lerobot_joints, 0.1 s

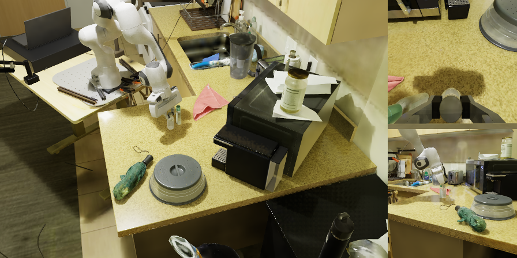R joints -12 29 6 -130 6 178 30, 591 -56 110, 34 2 -94, 5 -100 -1, 24. Camera 1673 -1083 1240, -51 58 -64, 75 67 0
{"j1.pos": -11.5, "j2.pos": 28.9, "j3.pos": 6.4, "j4.pos": -129.8, "j5.pos": 6.3, "j6.pos": 178.2, "j7.pos": 29.7, "grip.pos": 31}

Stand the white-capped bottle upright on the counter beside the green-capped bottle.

{"j1.pos": -14.2, "j2.pos": 27.6, "j3.pos": 9.2, "j4.pos": -133.8, "j5.pos": 5.8, "j6.pos": 180.6, "j7.pos": 27.4, "grip.pos": 28}
